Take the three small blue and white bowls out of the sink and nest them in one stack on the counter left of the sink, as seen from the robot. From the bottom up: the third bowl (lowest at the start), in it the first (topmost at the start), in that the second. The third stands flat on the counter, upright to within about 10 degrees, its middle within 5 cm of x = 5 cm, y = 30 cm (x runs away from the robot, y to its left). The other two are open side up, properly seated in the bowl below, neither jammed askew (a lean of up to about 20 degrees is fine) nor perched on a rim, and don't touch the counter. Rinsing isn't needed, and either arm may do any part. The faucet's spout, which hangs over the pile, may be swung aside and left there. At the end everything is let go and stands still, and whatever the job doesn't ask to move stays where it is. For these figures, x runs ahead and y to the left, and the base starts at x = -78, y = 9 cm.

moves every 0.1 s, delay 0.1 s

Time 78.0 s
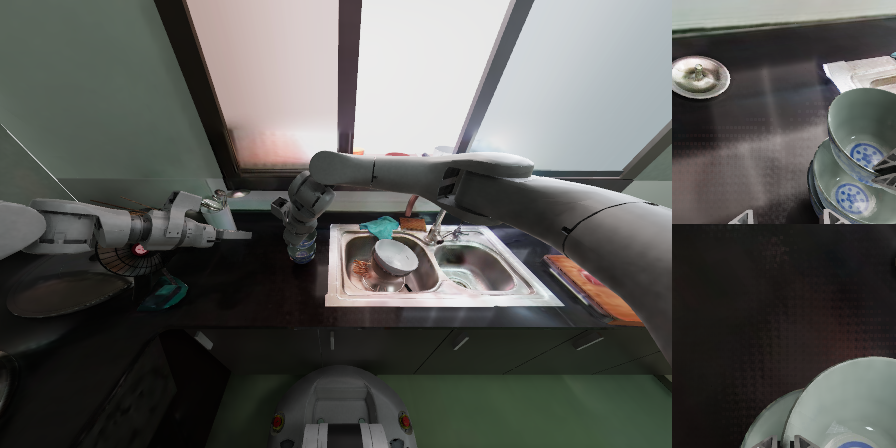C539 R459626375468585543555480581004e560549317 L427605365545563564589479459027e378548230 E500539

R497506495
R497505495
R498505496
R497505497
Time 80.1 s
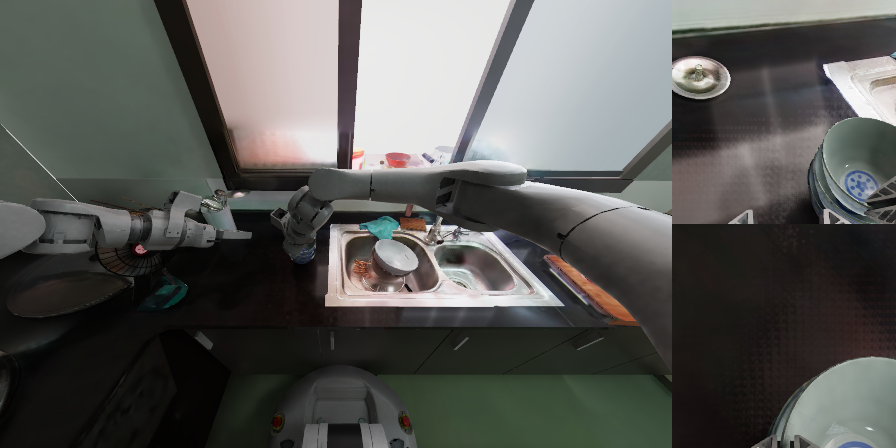C539 R458633373468585542555480581004e561551316 L427605365545563564589479459027e378547230 E500539

hold
hold
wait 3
R499500500500499500525
R499500500500499500525
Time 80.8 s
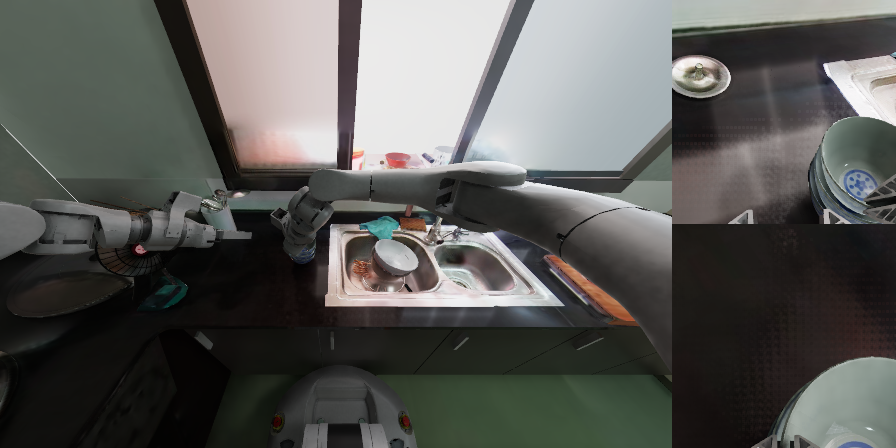C539 R458633373468585542555480581007e561552316 L427605365545563564589479459027e378547229 E500539

R500499500500500499518
hold
hold
hold
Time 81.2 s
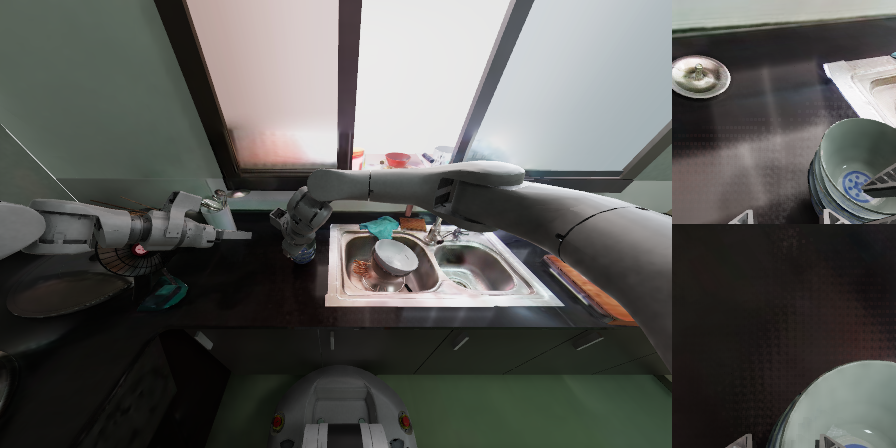C539 R458633373468585542555480581026e560551316 L427605365545563564589479459027e378547229 E500539

hold
R504486497
R507471495
R519459494
R532457491
